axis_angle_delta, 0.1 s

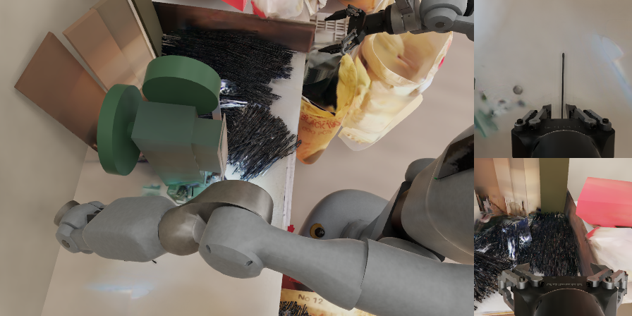R 423 -340 208, 80 21 -57, 26 -97 1, 102. L 624 385 25, 1 -2 -100, 5 100 -2, 25. Camera 312 339 1023, 16 -29 -94, -87 -48 0

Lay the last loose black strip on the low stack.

left position: 0.3 0.8 -0.2; rotation: 0.85 0.38 -0.37 1.1; gripper: 2.6
